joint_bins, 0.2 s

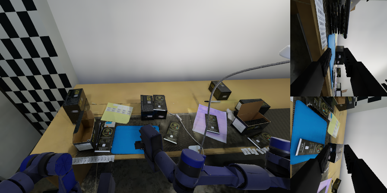R joints -24 83 12 -113 -7 80 -23, 501 15 244, 81 40 -42, 40 14 91, 24. L joints 7 101 78 -94 -10 120 100, 448 180 36, 100 5 -2, 1 1 100, 20. Base. Camera 170 0 744, 77 0 -64, 1 -100 1

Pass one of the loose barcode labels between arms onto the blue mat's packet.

128 128 128 128 128 128 128 75 128 128 129 129 128 128 130 61 128 128 128
